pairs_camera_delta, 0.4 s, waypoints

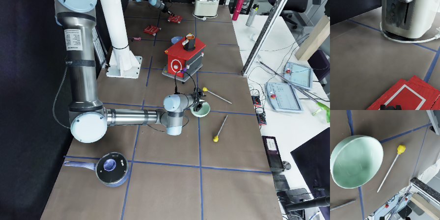R 228 -66 1047, 66 -11 75, 1 -99 -15, 31. L 85 -1035 1912, 68 7 73, 49 70 -52, 16. Camera 1024, 1 -57 -82

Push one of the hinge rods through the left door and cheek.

R: position x=+0 y=+0 z=+0 grip=-1 | L: position x=+0 y=-27 z=-34 rotation rx=+0.1 ry=-0.1 rz=+0.0 grip=-16
